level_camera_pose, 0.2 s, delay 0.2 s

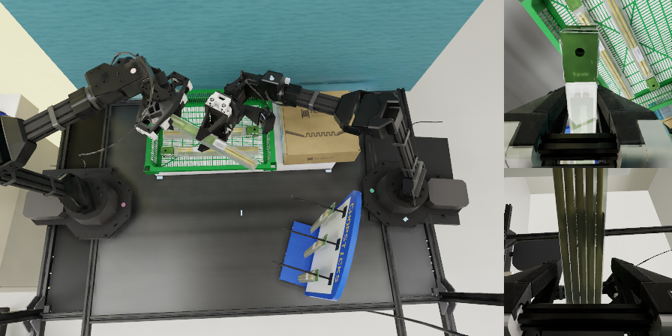R -113 726 313, -48 -13 -87, 6 -99 11, 48. L -189 736 371, 0 100 0, 49 0 87, 21. Camera 1032, 0 95 33, 100 0 0
R472682328452487413506401511048 L453684343500600500549500587021

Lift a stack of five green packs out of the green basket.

R472682328452487413506401511038 L453684343500600500549500587000
